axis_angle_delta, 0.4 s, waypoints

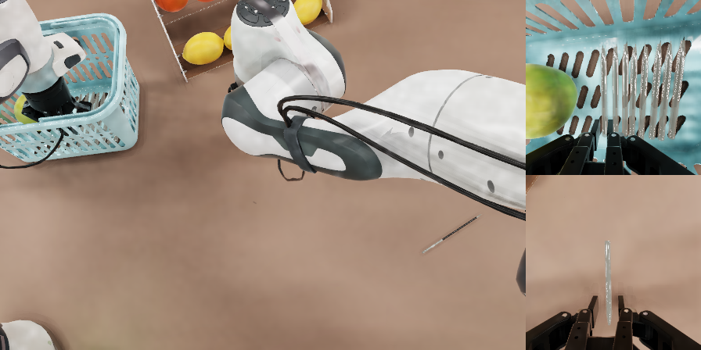R 456 138 29, 3 13 -99, -28 -95 -13, 28. L 446 538 33, -10 13 -99, 7 -99 -14, 15. Camera 7 -2 851, 39 14 -91, 8 -99 -12

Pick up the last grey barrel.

right position: 0.1 0.1 -1.2; rotation: 0.66 -0.72 0.22 0.4; gripper: 2.9
left position: 0.0 0.0 5.5; rotation: -0.58 -0.81 -0.08 0.1; gripper: 1.5
